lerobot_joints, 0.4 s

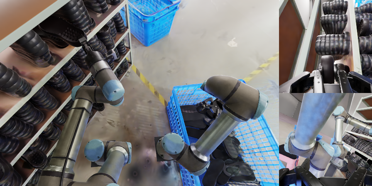R joints -133 -133 -105 61 -105 157, 129 -431 626, -53 85 -5, 76 50 42, 88. L joints -98 -65 -124 12 126 -92, 415 185 995, 89 46 4, 8 -6 -100, 29. Camera -117 -40 1452, 47 -2 -88, -8 -100 -2
{"right_j1.pos": -132.6, "right_j2.pos": -132.5, "right_j3.pos": -104.7, "right_j4.pos": 60.5, "right_j5.pos": -104.6, "right_j6.pos": 156.5, "right_grip.pos": 100, "left_j1.pos": -97.8, "left_j2.pos": -64.9, "left_j3.pos": -124.5, "left_j4.pos": 12.3, "left_j5.pos": 125.8, "left_j6.pos": -92.1, "left_grip.pos": 33}

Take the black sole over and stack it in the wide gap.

{"right_j1.pos": -132.6, "right_j2.pos": -132.5, "right_j3.pos": -104.7, "right_j4.pos": 60.5, "right_j5.pos": -104.6, "right_j6.pos": 156.5, "right_grip.pos": 100, "left_j1.pos": -78.3, "left_j2.pos": -65.2, "left_j3.pos": -123.3, "left_j4.pos": 5.2, "left_j5.pos": 106.8, "left_j6.pos": -92.1, "left_grip.pos": 22}
